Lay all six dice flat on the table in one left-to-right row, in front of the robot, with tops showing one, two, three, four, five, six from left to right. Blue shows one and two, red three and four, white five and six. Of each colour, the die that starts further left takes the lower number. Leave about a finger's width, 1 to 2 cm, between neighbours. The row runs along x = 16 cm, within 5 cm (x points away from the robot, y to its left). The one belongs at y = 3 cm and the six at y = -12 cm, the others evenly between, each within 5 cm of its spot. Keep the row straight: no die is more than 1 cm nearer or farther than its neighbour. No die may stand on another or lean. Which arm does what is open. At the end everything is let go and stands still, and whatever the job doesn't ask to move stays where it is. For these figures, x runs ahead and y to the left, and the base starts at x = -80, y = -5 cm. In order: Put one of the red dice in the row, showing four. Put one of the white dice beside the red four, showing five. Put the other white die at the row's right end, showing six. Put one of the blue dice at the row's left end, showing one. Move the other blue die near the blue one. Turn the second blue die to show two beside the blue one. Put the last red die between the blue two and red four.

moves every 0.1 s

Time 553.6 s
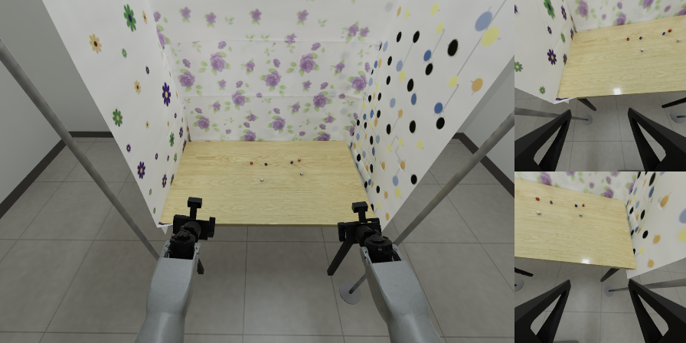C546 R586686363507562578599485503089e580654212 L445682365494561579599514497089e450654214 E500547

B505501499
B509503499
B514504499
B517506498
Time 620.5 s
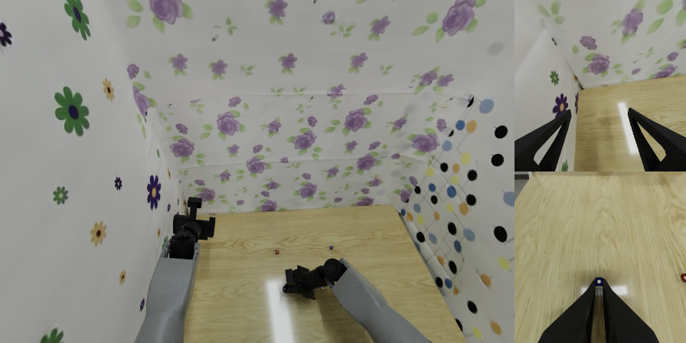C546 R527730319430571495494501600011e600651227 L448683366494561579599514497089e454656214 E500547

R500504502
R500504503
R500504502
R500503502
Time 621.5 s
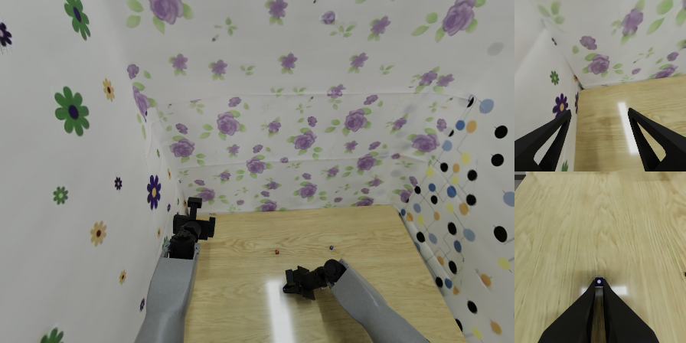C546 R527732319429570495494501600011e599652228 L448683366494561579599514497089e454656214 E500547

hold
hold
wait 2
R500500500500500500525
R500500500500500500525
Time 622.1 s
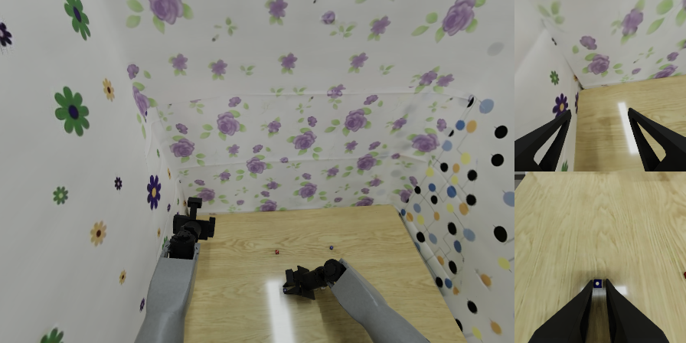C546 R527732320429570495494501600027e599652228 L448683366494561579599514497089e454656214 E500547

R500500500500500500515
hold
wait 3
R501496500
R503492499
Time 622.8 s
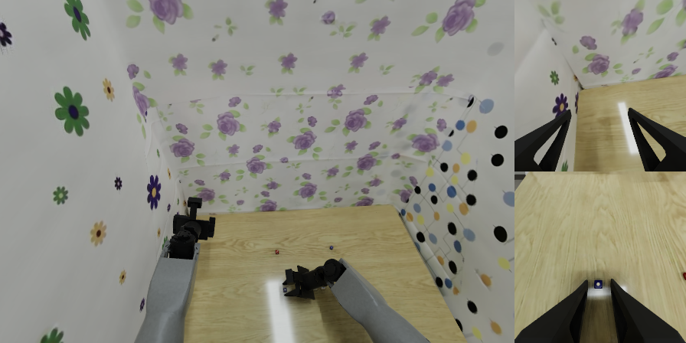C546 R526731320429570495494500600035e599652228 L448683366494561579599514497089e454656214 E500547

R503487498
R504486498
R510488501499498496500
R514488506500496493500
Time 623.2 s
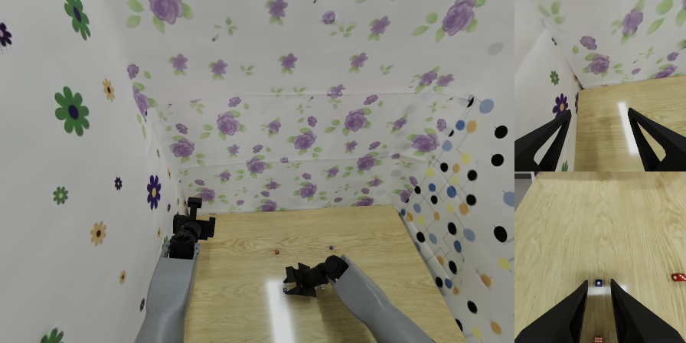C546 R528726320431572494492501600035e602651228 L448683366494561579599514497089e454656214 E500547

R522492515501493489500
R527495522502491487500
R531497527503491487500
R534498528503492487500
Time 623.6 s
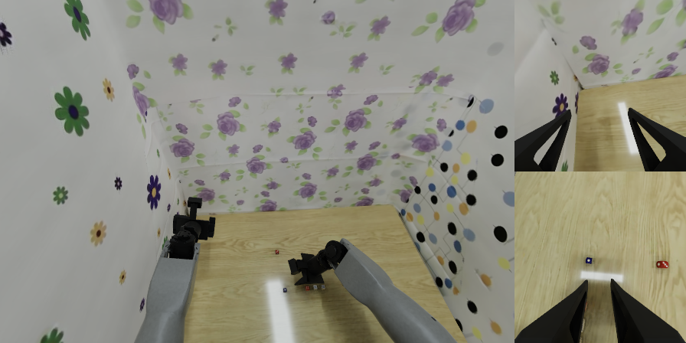C546 R536725326443582489481500598035e605648236 L448683366494561579599514497089e454656214 E500547

R526500519502495491500
R524500518502495491500
R527501519502493489500
R522502514501494492500
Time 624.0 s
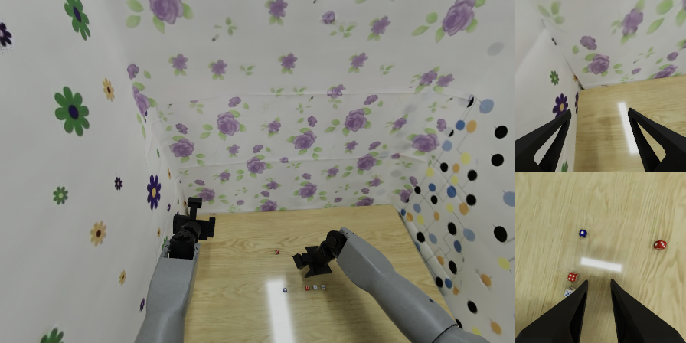C546 R546726334458590487471501596035e608645245 L448683366494561579599514497089e454656214 E500547

R525497520503495492500
R530499522504493489500
R523500515502495491500
R521499516503494492500
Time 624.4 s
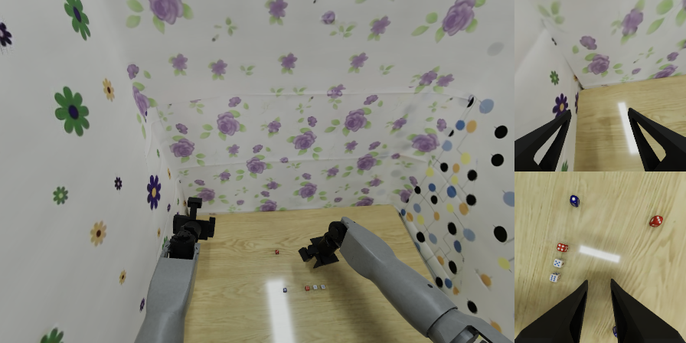C546 R555725342471595489463500593035e610641252 L448683366494561579599514497089e454656214 E500547

R524499517504492489500
R527501517505491487500
R526498519506491487500
R524498518506491488500
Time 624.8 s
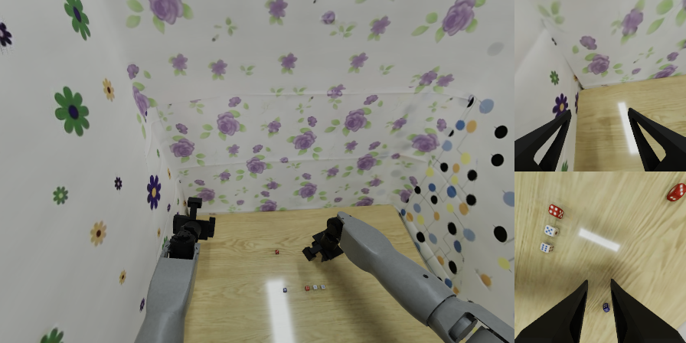C546 R563725347487599492452500588035e611639257 L448683366494561579599514497089e454656214 E500547

R522499516506492488500
R519500514507492488500
R518499512508491489500
R516499510508491489500
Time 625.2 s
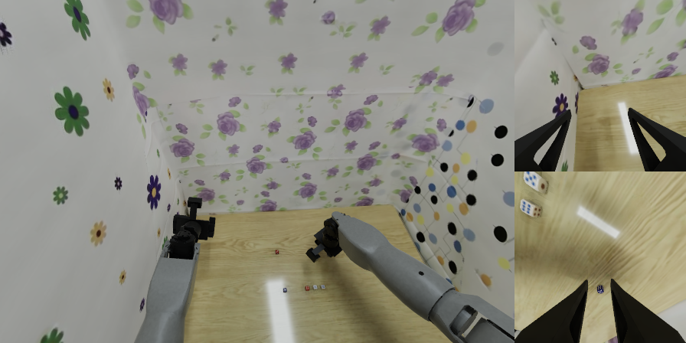C546 R571726354506600504440500580035e613636260 L448683366494561579599514497089e454656214 E500547

R516499510508491489500
R513500510508491490500
R512500509509491490500
R512501507510492490500
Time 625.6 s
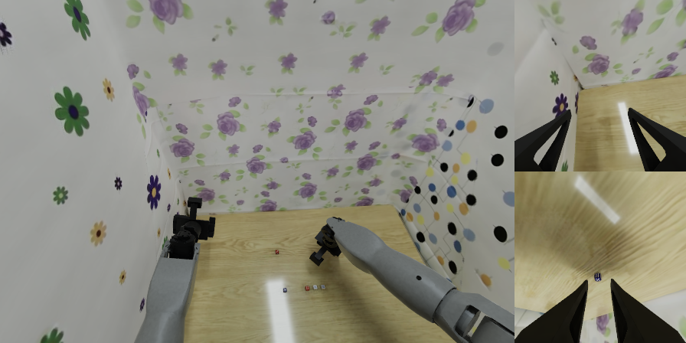C546 R575726358519597518429500571035e616635260 L448683366494561579599514497089e454656214 E500547

R511502505510492490500
R508502502505495494500
R506502502505495495500
R507501505508493494500
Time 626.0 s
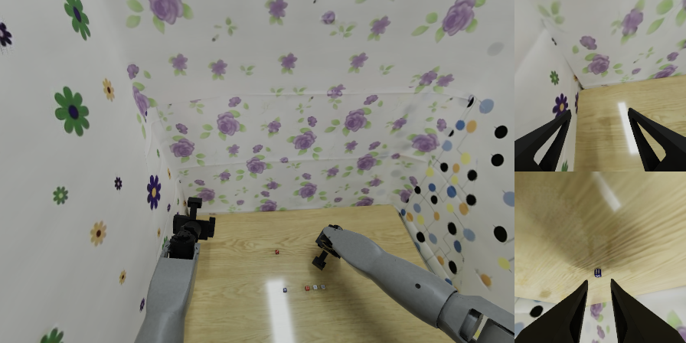C546 R578727360525592531423500563035e618634259 L448683366494561579599514497089e454656214 E500547

R507501503506495495500
R507503501506495495500
R506503503510493493500
R506504501509493493500
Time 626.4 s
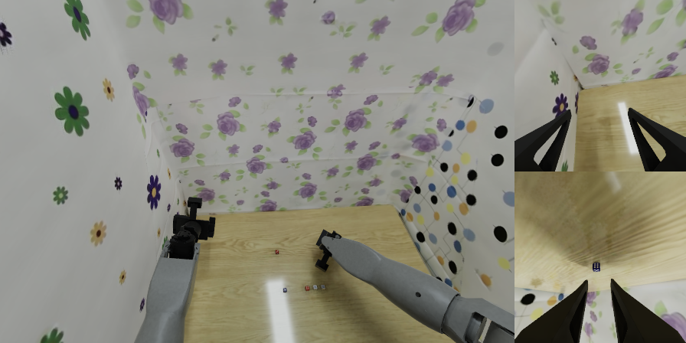C546 R579727362529585544417500555035e620634258 L448683366494561579599514497089e454656214 E500547

R505505498506495495500
R504502499503498498500
R504501499
R503501499
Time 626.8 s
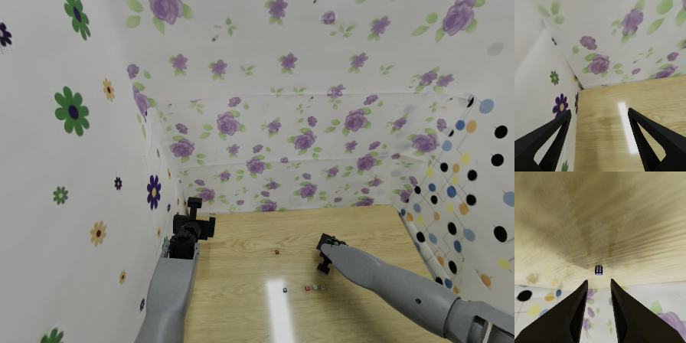C546 R580728362530582549415500552035e620634257 L448683366494561579599514497089e454656214 E500547

R503501499
R502501499
R502501499
R502500499
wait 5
R499503500
R497506500
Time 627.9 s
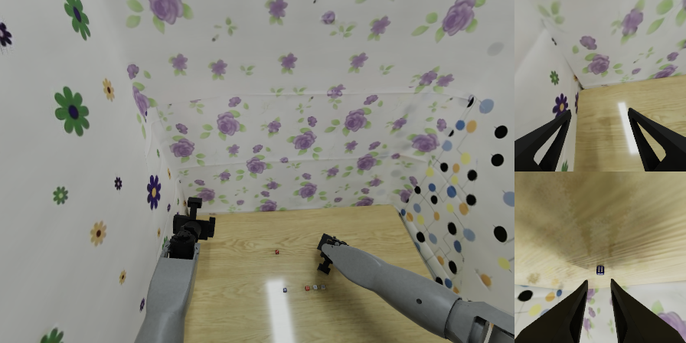C546 R581728362530582549415500553035e620634257 L448683366494561579599514497089e454656214 E500547

R497507500
R496508499
R496508499
R498509499
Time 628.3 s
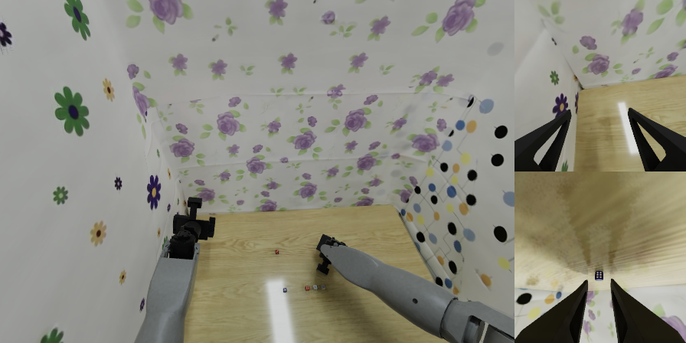C546 R580731362530582549415500553035e619635257 L448683366494561579599514497089e454656214 E500547

R499507499
R498505499
R498504500
R499503500
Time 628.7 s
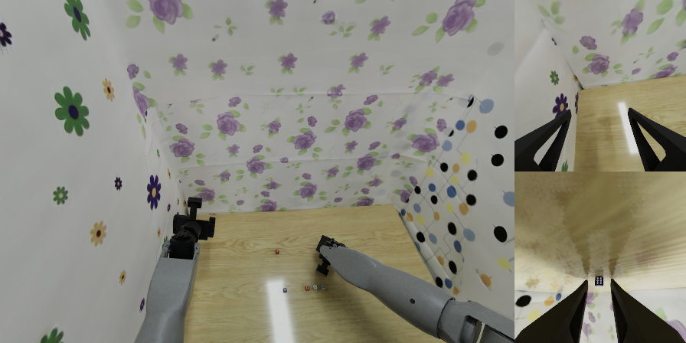C546 R580733362530582549415500553035e618635257 L448683366494561579599514497089e454656214 E500547

hold
hold
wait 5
R500500500500500500474
R500500500500500500474
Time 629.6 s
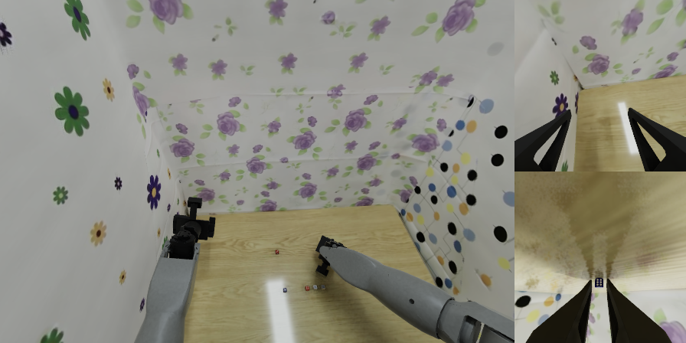C546 R580733362530582549415500553017e618635257 L448683366494561579599514497089e454656214 E500547

R500500500500500500486
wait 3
R500496500
R499493500
R500487500
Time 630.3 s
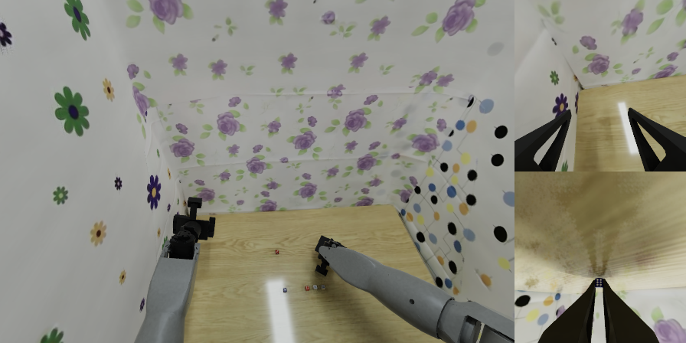C546 R579732362530582549415500552011e618635257 L448683366494561579599514497089e454656214 E500547

R501484500
R500484497495502502500
R495484494491503505500
R485488493488504509500
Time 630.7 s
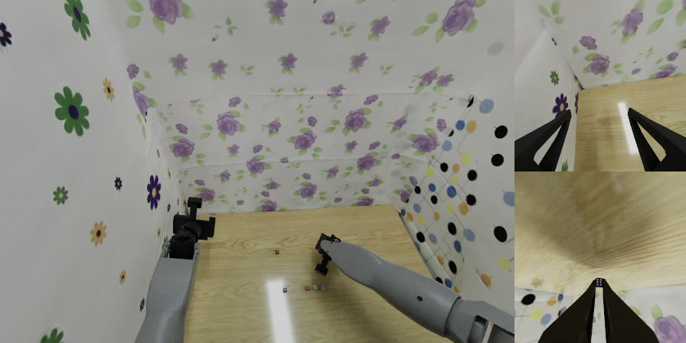C546 R577727359527588540416501555011e620634257 L448683366494561579599514497089e454656214 E500547

R480493491486505510500
R476498487485505511500
R470499484485505512500
R469500482485505512500
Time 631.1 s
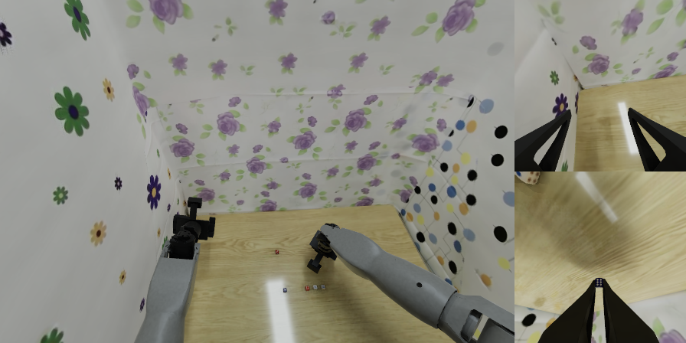C546 R569725354517596521420500561011e618634259 L448683366494561579599514497089e454656214 E500547

R471500484485505512500
R472501482485505513500
R471501482485505513500
R471501481485505513500
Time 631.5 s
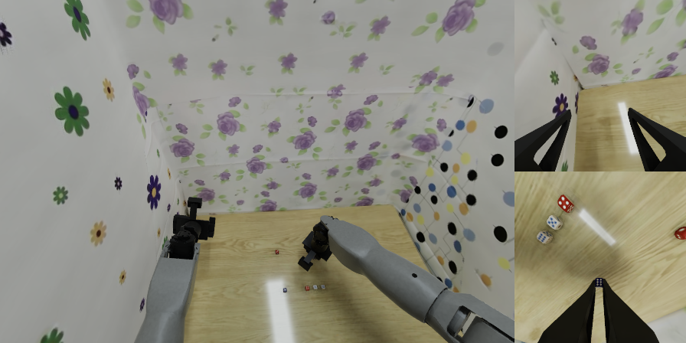C546 R556725347497600497426500567011e612637260 L448683366494561579599514497089e454656214 E500547

R471501481485505513500
R472501483486505514500
R475501484486505514500
R478501485486505514500
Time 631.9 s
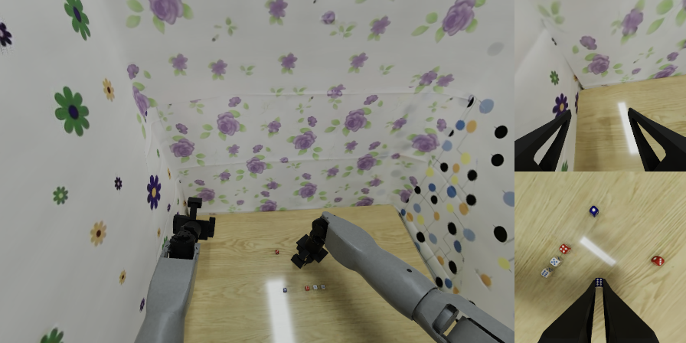C546 R545724340476595478432500573011e605639261 L448683366494561579599514497089e454656214 E500547

R480501486487505514500
R481502488487505514500
R483503488487505515500
R484504490487505515500
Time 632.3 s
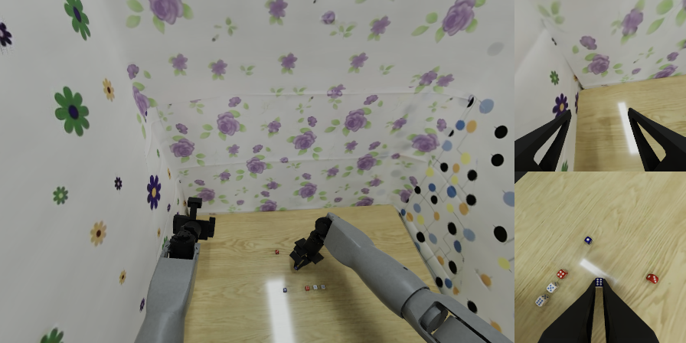C546 R538725336455582464437500578011e599641262 L448683366494561579599514497089e454656214 E500547

R486504490488505515500
R488506492488505515500
R489506494489505516500
R492508496491504513500
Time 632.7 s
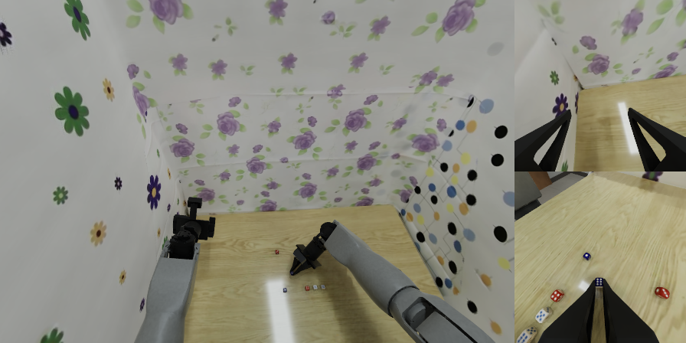C546 R534727332439566456443501582011e592642263 L448683366494561579599514497089e454656214 E500547

R493507499494503510500
R496502502497502505500e494495511
R497502502e500495508
R501503504
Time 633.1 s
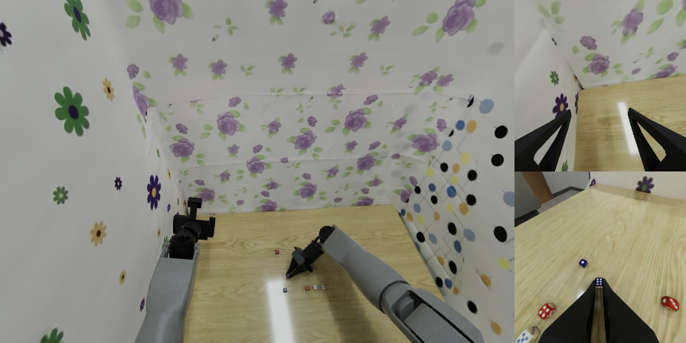C546 R531730331432557454445501583011e587640267 L448683366494561579599514497089e454656214 E500547

R505502504
R502503502
R501504501
R500504501
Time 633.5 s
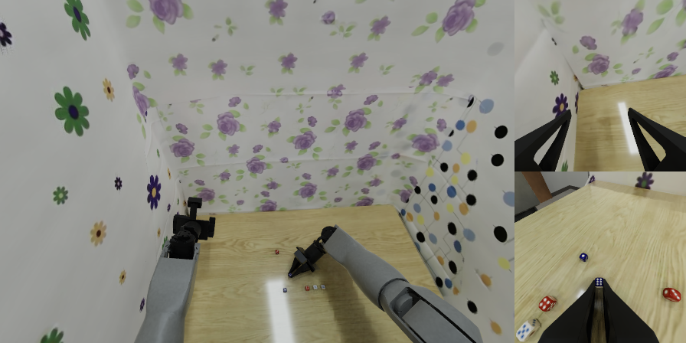C546 R533732332431557455446501584011e587640268 L448683366494561579599514497089e454656214 E500547

R499503502
R499501502
R499499502
hold
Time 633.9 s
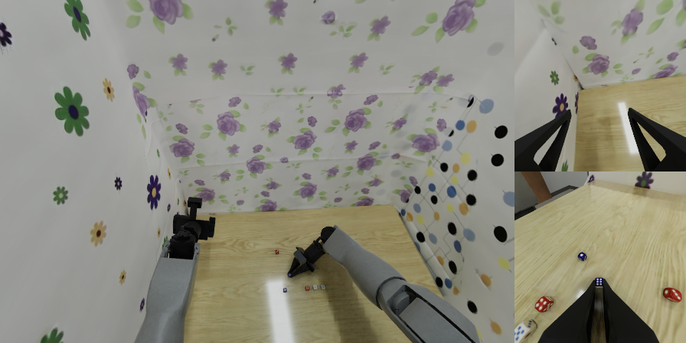C546 R533732332431557455446501584011e585639269 L448683366494561579599514497089e454656214 E500547

hold
hold
R500500500500499500525
R500500500500499500525
R500500500500500500516
